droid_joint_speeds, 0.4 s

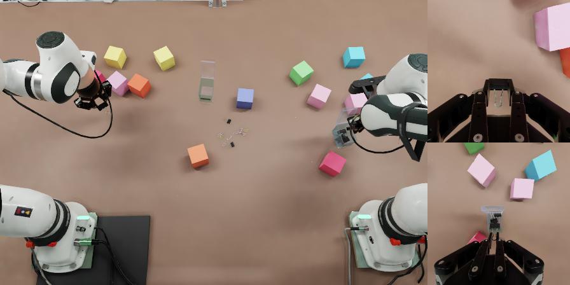R joints 2 -27 13 -171 10 143 -5, 291 -462 126, -4 -1 -100, 18 -98 0, 14. L joints -9 0 -4 -152 1 152 -51, 410 437 93, 0 0 -100, 61 -79 0, 29. Camera -95 17 1036, 35 1 -94, 0 -100 -1

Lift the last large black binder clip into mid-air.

[0.01, 0.32, -0.01, -0.03, 0.00, 0.45, 0.00, 1.00, -0.02, -0.04, -0.03, -0.01, -0.03, -0.01, -0.10, 1.00]
